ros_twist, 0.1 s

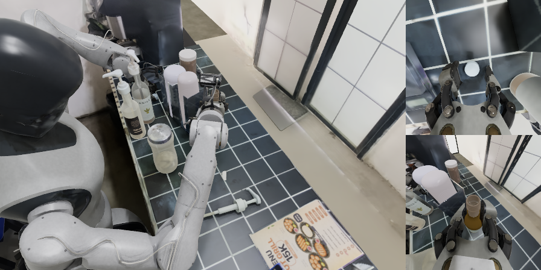R 559 68 261, 48 83 -28, 87 -50 0, 31. L 396 450 21, 42 -8 -90, -17 -99 1, 54. Camera 261 -528 852, 25 59 -77, 92 -39 -1

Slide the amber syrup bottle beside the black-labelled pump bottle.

right_twist: {linear: {x: -0.019, y: -0.005, z: 0.041}, angular: {x: 0.00, y: 0.00, z: 0.00}}
right_gripper: {position: 0.000}
left_twist: {linear: {x: -0.007, y: 0.006, z: 0.153}, angular: {x: 0.00, y: 0.00, z: 0.00}}
left_gripper: {position: 0.055}
